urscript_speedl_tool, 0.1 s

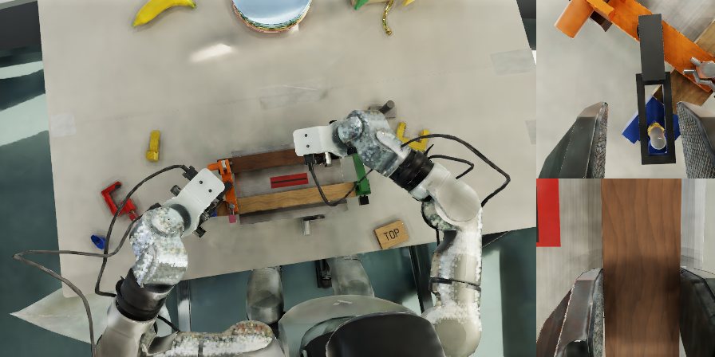R 97 750 173, -42 91 -5, -15 -1 99, 30. L -115 682 68, 26 89 37, 73 7 -68, 30. Camera 833, 0 99 16, 100 0 0

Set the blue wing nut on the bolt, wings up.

speedl(in_tool([0.040, -0.009, 0.019, 0.00, 0.00, 0.00]), a=5) # right
rq_move(255) # right
speedl(in_tool([-0.087, -0.030, -0.067, -0.01, -0.31, 0.62]), a=5) # left
rq_move(155) # left
